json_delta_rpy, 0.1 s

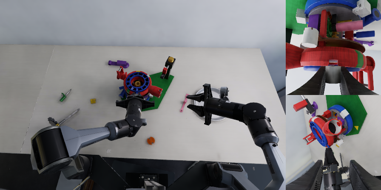R 253 -155 244, 41 71 -57, -67 -19 -71, 35. L 305 71 165, 81 0 -59, -2 100 -3, 18. Camera -17 24 871, 42 2 -91, 5 -100 0

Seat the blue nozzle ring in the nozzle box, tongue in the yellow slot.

{"right": {"grip": 0.36}, "left": {"position": {"x": -0.7, "y": -0.2, "z": -2.3}, "rotation": {"roll": -0.2, "pitch": -1.0, "yaw": 0.1}, "grip": 0.03}}
